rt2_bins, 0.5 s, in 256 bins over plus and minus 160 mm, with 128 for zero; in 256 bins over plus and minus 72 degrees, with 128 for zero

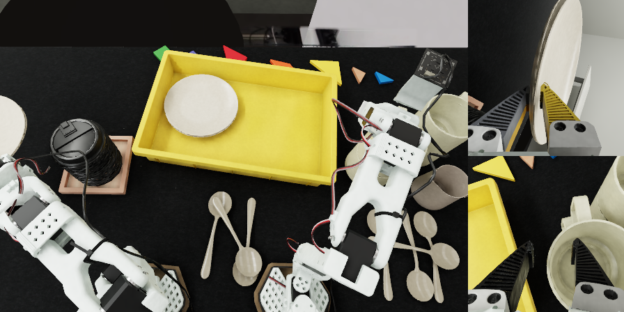R 239 -258 159, 62 -32 -72, -48 -88 -2, 25. L 158 321 176, 56 72 -42, 25 33 91, 5. Camera -14 -1 559, 42 -3 -91, -1 -100 3

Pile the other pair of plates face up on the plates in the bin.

0 128 128 128 128 128 128 200 190 59 142 126 130 83 255
